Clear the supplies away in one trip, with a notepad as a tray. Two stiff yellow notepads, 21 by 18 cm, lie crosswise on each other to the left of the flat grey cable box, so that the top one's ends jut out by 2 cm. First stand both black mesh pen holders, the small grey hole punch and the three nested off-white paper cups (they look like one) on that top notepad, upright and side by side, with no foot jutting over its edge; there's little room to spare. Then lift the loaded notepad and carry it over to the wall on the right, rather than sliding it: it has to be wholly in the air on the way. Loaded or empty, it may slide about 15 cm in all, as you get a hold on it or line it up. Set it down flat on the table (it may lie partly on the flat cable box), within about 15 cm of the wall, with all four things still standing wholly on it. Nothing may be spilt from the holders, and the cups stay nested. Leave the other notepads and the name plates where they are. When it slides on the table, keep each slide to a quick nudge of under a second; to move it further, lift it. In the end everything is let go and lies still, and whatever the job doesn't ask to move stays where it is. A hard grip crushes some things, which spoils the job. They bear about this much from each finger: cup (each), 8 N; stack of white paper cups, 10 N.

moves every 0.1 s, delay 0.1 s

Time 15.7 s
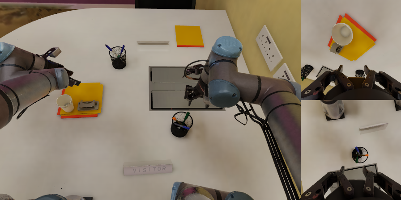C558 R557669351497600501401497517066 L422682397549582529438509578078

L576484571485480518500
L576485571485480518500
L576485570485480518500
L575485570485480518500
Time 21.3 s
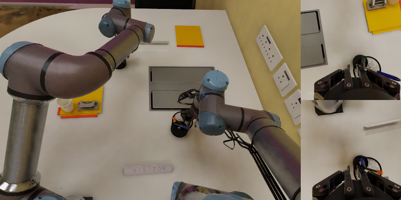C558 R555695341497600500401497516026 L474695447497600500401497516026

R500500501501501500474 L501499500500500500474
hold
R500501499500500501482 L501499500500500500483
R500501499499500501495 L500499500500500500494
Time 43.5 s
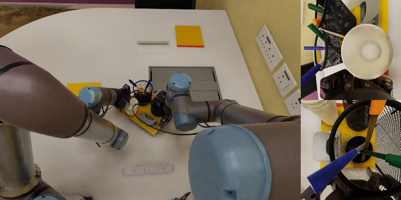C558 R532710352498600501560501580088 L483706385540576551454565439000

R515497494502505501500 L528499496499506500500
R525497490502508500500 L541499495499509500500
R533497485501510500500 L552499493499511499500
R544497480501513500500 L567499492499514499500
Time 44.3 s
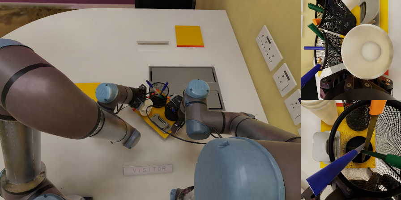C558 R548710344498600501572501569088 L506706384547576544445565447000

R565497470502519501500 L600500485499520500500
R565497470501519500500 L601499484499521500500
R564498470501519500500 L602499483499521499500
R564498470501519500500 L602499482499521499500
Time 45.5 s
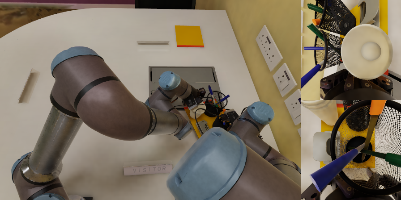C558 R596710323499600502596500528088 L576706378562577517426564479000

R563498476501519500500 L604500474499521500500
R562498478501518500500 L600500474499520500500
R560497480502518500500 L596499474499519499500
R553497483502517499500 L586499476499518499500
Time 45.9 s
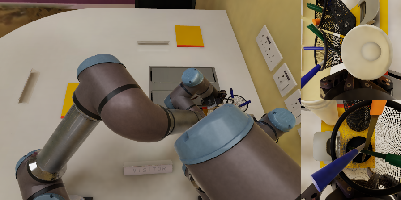C558 R611710318499600502599501512088 L601706375564577507424564491000

R546498486502516499500 L578499477499517499500
R537499490501513499500 L564501480499514500500
R531500492501511499500 L552502483499512500500
R526505495501507499500 L541507485499509500500
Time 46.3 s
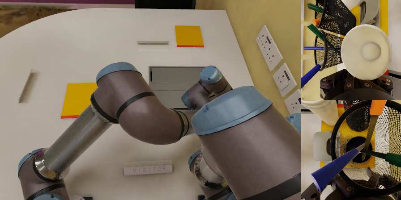C558 R622710314500600502600500499088 L619706372564577499423564501000

R524509496501504499500 L532511486499506500500
R518511498 L522513488499504500500
R513511500 L515513490
R509508501 L509510491
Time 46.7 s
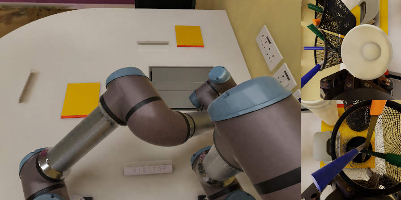C558 R627712312500600502600500495088 L627708370564577495424564505000

R505505502 L506507492
R503502503 L504504493
R503500503 L503502493
R502499503 L503501493
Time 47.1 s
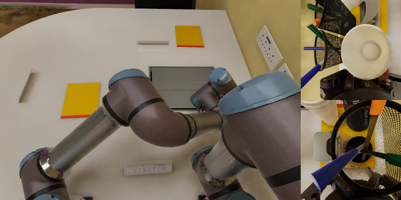C558 R628714312500600502600500495088 L628710370564577495424564505000

R502499503 L503500493
R502498503 L503500493
R502498503 L503500493
R502500503 L502501493
R502501503 L502502493
R502503503 L502504493
R502504503 L502505493
R502505502 L502505494
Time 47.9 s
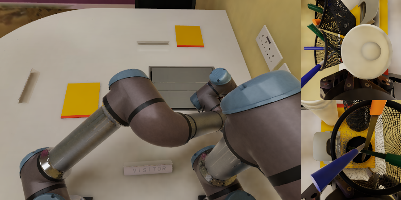C558 R628714312500600502600500495088 L629710370564577495424564505000

R501504502 L502505495
R501503501 L502504496
R501502500 L503503497
R501500497 L503501500
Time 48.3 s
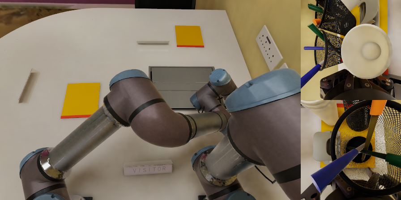C558 R628716312500600502600500495088 L629712370564577495424564505000

R500499495 L503499504
R500494490 L503494510
R499490486 L502490516
R499484485 L501480520
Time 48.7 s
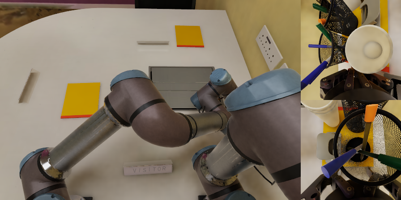C558 R629715310501600503600500495088 L629712370564577494424564505000

R499478486 L501472520
R499478489 L501466519
R499480492 L502461518
R500485496 L502462515
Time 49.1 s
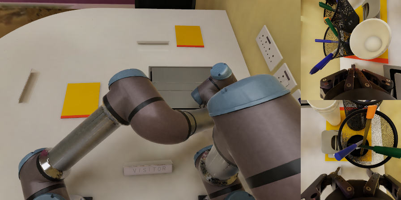C558 R628711307500600503600500495088 L629708374564577494423564505000

R501490498 L502468512
R501494499 L501477508
R501496500 L501484505
R501497500 L500488503
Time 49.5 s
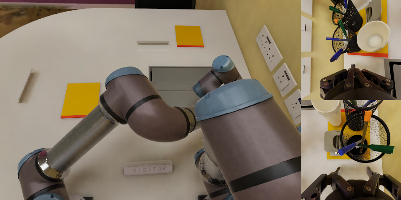C558 R628709306500600503600500495088 L630701377564577494423564505000

R501498500 L500491502
L500493502
L500494501
L500496501
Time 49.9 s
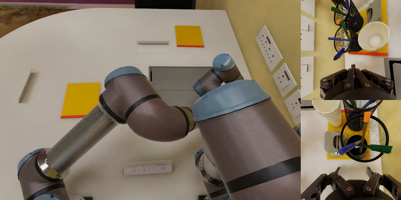C558 R628708306500600503600500495088 L630699378564577494423564505000

L500498500
hold
hold
hold
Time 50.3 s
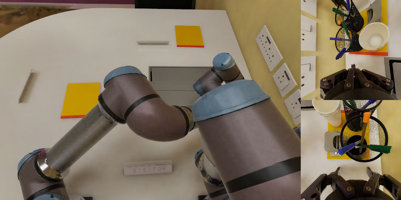C558 R628708306501600503600500495088 L630698378564576494424564505000

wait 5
L500501500500500500540
L500501500500500500540
L500501500500500500540
L500501500500500500540
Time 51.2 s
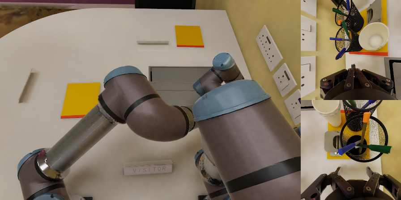C558 R628708306501600503600500495088 L630698378564576494424564505005

L500501500500500500540
L500501500500500500540
L500501500500500500540
L500501500500500500540
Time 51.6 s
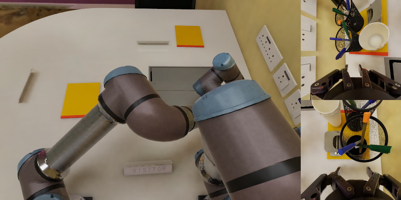C558 R628708306501600503600500495088 L630698378564576494424565505042

L500501500500500500540
L500500500500500500531
L500500500500500500516
L500500500500500500508
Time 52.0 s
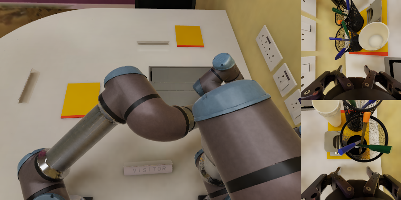C558 R628708306501600503600500495088 L630698378564576494424565505081

L500500500500500500505
hold
hold
hold
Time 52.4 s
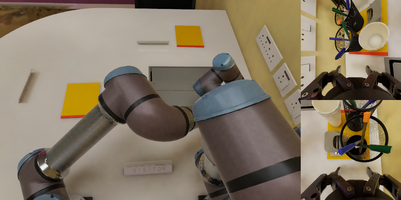C558 R628708306501600503600500495088 L630698378564576494424565505087

hold
hold
hold
hold
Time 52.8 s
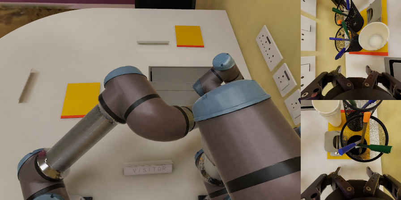C558 R628708306500600503600500495088 L630698378564576494424565505087

hold
hold
hold
hold
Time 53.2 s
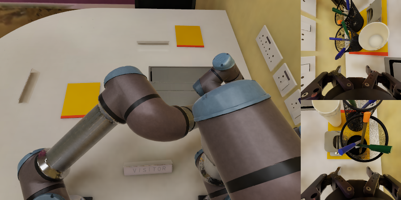C558 R628708306501600503600500495088 L630698378564576494424565505087

hold
hold
hold
hold
